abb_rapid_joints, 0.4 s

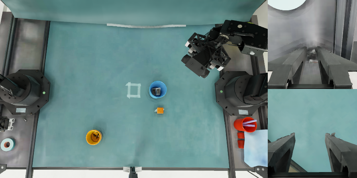R joints -27 -19 39 0 71 -77, 107 -256 155, -2 -1 -100, 65 76 -2, 40. L joints -122 -13 69 -1 33 -29, -138 555 11, -2 2 -100, 4 100 2, 12. Camera -146 3 788, 21 -1 -98, 1 -100 1
T_ROB_R: MoveAbsJ [-26.9,-19.2,39.2,0.5,70.9,-76.7], vmax, fine, tool0;
T_ROB_R: g_MoveTo 40.3;
T_ROB_L: MoveAbsJ [-121.6,-12.9,68.6,-0.9,33.0,-28.8], vmax, fine, tool0;
T_ROB_L: g_MoveTo 12.0;

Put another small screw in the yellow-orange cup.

T_ROB_R: g_MoveTo 40.4;
T_ROB_L: MoveAbsJ [-120.5,-24.1,65.7,-0.6,49.3,-21.0], vmax, fine, tool0;
T_ROB_L: g_MoveTo 0.0;
